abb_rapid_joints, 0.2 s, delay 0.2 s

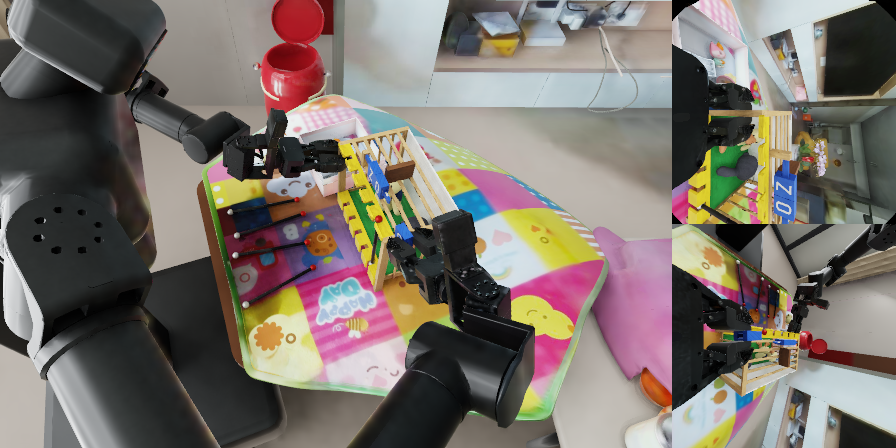R joints -63 -68 73 -97 -49 0 59, 444 -156 286, 0 86 -51, 100 3 6, 18. L joints 7 46 -37 -126 35 4 47, 445 163 190, 97 -4 -26, -4 -100 0, 12. Camera 189 -481 915, 19 53 -83, 94 -34 0
T_ROB_R: MoveAbsJ [-63.4,-68.2,73.5,-96.9,-48.6,0.0,59.3], vmax, fine, tool0;
T_ROB_R: g_MoveTo 17.8;
T_ROB_L: MoveAbsJ [7.4,45.5,-37.5,-125.6,35.4,4.5,46.8], vmax, fine, tool0;
T_ROB_L: g_MoveTo 12.1;

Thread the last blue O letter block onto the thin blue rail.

T_ROB_R: MoveAbsJ [-58.3,-61.3,72.3,-93.9,-53.6,-1.4,53.2], vmax, fine, tool0;
T_ROB_R: g_MoveTo 0.0;
T_ROB_L: g_MoveTo 0.0;
